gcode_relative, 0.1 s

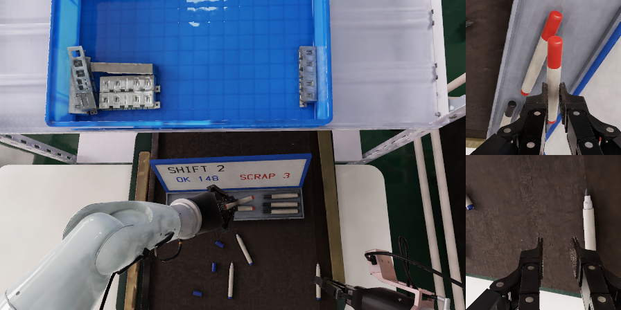R 317 -168 102, 10 49 -87, -13 -86 -50, 23. L 496 56 104, 17 -35 -92, 93 37 3, 9. Camera 452 25 871, 22 6 -97, 5 -100 -5

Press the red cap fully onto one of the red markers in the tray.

T1 G91 G1 X0.2 Y-0.6 Z-1.8 A-2.3 B1.3 C0.9 S24.2
T2 G91 G1 X0.6 Y0.6 Z-2.2 A1.3 B-0.7 C-3.3 S0.0
